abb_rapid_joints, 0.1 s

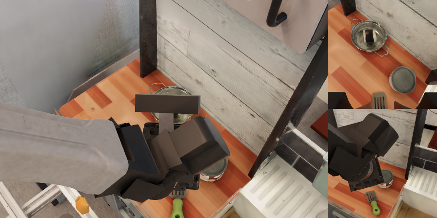R joints -20 95 47 -13 -30 -55, 344 -68 73, 56 33 -76, 64 -76 15, 38. Camera 147 -250 676, 37 41 -83, 75 -66 0
MoveAbsJ [-20.0,95.2,46.9,-12.6,-29.9,-55.2], vmax, fine, tool0;
g_MoveTo 37.7;

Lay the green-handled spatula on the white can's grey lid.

MoveAbsJ [-31.0,99.3,52.2,-30.1,-37.6,-71.8], vmax, fine, tool0;
g_MoveTo 37.6;
